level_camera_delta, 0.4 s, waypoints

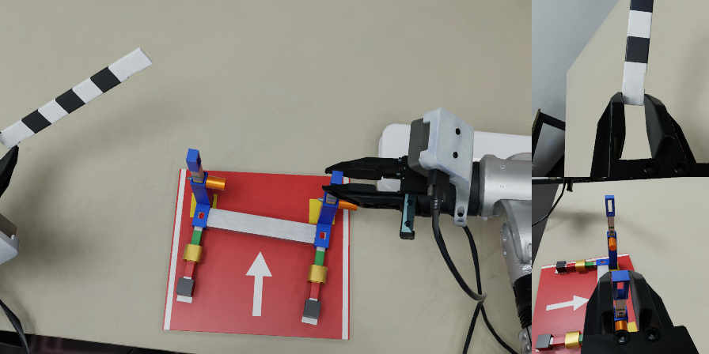R 67 546 201, -95 26 16, 17 0 99, 13. L -267 564 243, 41 13 90, 53 78 -35, 19. Camera 689, 0 94 35, 100 0 0

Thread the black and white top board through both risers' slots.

R500501500501500501487 L498495494525519524481
